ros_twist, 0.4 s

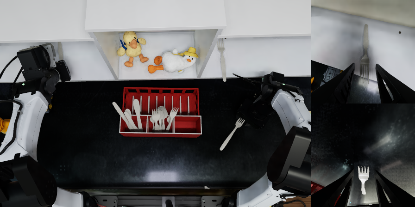R 308 -327 16, -12 14 -98, -64 -76 -3, 42. L 477 358 140, 62 17 -77, 26 -97 0, 45. Camera 147 -3 848, 27 2 -96, 0 -100 -2

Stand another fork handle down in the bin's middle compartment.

right_twist: {linear: {x: 0.000, y: 0.000, z: 0.001}, angular: {x: 0.00, y: 0.00, z: 0.00}}
right_gripper: {position: 0.037}
left_twist: {linear: {x: 0.000, y: 0.000, z: 0.000}, angular: {x: 0.00, y: 0.00, z: 0.00}}
left_gripper: {position: 0.045}
